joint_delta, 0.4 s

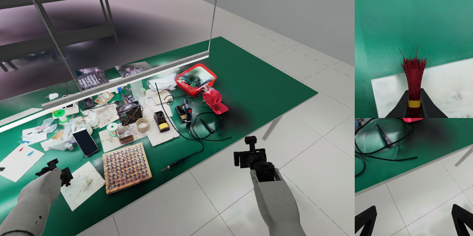R joints 7 -8 1 98 1 -41 1, 586 -271 213, 77 -6 -64, 4 -99 13, 89. L joints 13 34 -6 -43 55 38 -13, 533 648 26, 31 21 -93, 58 -81 1, 13. Torso joints -65. Base. Camera 160 59 950, 66 -1 -75, 0 -100 1

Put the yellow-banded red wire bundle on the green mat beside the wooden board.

R500500500500500500500499 L458517543402530547446487 B500500500
